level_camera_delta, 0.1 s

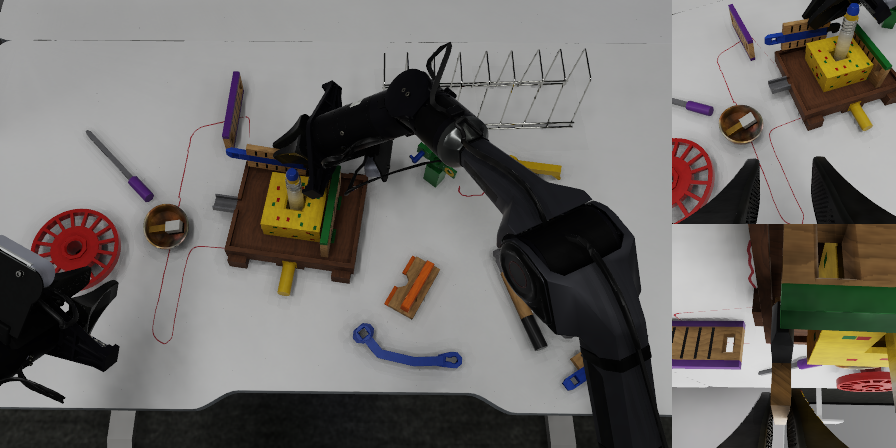R -73 753 453, -74 66 12, -15 1 -99, 7. L -258 639 222, 38 63 68, 87 1 -49, 27. Camera 853, -1 91 42, 100 1 0

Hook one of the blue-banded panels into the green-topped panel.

R502502502499500500493 L500500500500500500501
